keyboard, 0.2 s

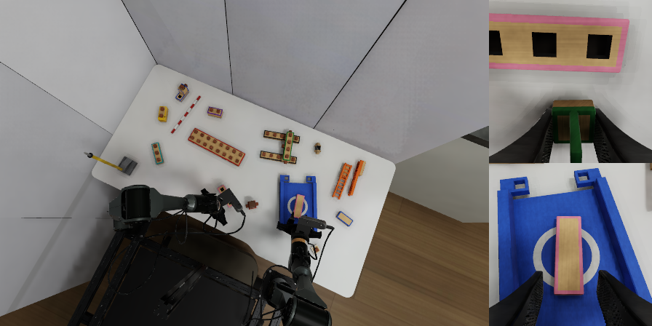R 211 1078 30, 17 72 68, 97 -1 -23, 44. L -120 1139 69, -1 100 0, 56 0 -83, 30. Camera 1151, 0 97 22, 100 0 0

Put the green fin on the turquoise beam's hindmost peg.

L> d1 r8 x30
